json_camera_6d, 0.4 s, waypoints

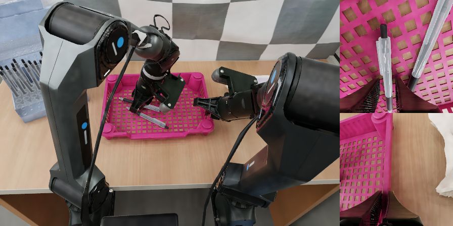R 111 -3 693, -37 11 92, 92 20 34, 7. L -84 -31 743, -32 51 80, -35 72 -60, 20. Camera 581, 2 -62 -78
{"right": {"position": [0.111, -0.003, 0.693], "rotation": [0.144, -0.975, 0.171, 0.919, 0.196, 0.341], "gripper": 0.007}, "left": {"position": [-0.084, -0.031, 0.743], "rotation": [0.881, 0.470, 0.050, -0.352, 0.722, -0.596], "gripper": 0.020}}

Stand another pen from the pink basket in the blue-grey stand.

{"right": {"position": [0.110, 0.000, 0.693], "rotation": [0.144, -0.971, 0.189, 0.917, 0.203, 0.344], "gripper": 0.001}, "left": {"position": [-0.084, -0.030, 0.744], "rotation": [0.882, 0.469, 0.051, -0.351, 0.723, -0.595], "gripper": 0.003}}
